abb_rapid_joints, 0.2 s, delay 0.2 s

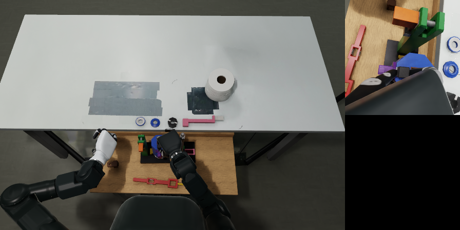R joints -36 0 28 -14 -81 9 62, 436 39 96, 10 50 -86, 96 18 21, 16, tips -18 96 192, -10 129 185, -19 101 133, -40 110 125, -61 122 120. L joints -51 62 -68 -35 84 22 -56, 437 273 126, 27 33 -91, 78 -62 1, 84, tips 61 64 156, 54 177 155, 50 112 118, 72 114 107, 94 120 97. Camera 77 -37 1145, 44 2 -90, 5 -100 0
T_ROB_R: MoveAbsJ [-36.1,-0.4,27.5,-14.4,-80.5,8.8,62.0], vmax, fine, tool0;
T_ROB_R: g_MoveTo 15.7;
T_ROB_R: Set_thumb [-17.8,96.2,191.6];
T_ROB_R: Set_index [-10.1,128.9,184.8];
T_ROB_R: Set_middle [-18.6,100.6,133.4];
T_ROB_R: Set_ring [-40.0,109.8,125.4];
T_ROB_R: Set_little [-60.8,122.2,120.1];
T_ROB_L: MoveAbsJ [-51.2,62.1,-68.2,-35.0,83.7,22.4,-55.6], vmax, fine, tool0;
T_ROB_L: g_MoveTo 83.6;
T_ROB_L: Set_thumb [61.0,64.2,155.7];
T_ROB_L: Set_index [54.4,177.2,155.3];
T_ROB_L: Set_middle [50.3,112.0,117.9];
T_ROB_L: Set_ring [71.8,114.1,107.0];
T_ROB_L: Set_little [94.1,119.6,96.7];

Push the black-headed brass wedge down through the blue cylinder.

T_ROB_R: MoveAbsJ [-35.5,-0.4,28.0,-14.1,-80.8,8.7,61.7], vmax, fine, tool0;
T_ROB_R: g_MoveTo 0.0;
T_ROB_R: Set_thumb [-17.8,96.1,191.7];
T_ROB_R: Set_index [-10.1,128.5,184.6];
T_ROB_L: g_MoveTo 87.1;
T_ROB_L: Set_thumb [61.0,64.7,155.9];
T_ROB_L: Set_middle [50.3,112.0,117.8];
T_ROB_L: Set_ring [71.7,114.1,106.9];
